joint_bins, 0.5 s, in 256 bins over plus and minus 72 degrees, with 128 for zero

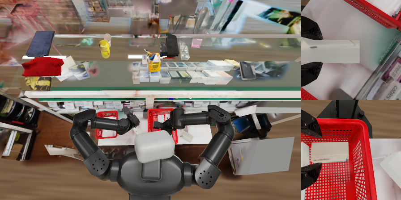R joints -98 -37 124 -124 -73 47 13, 239 -80 78, -23 24 -94, 97 5 -22, 57. L joints -80 49 -115 -130 157 -40 70, 318 161 78, 6 9 -99, 64 -76 -3, 45. Camera 51 7 1280, 40 2 -92, 6 -100 0

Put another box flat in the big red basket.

120 97 125 108 122 140 118 206 115 118 136 127 138 139 146 0
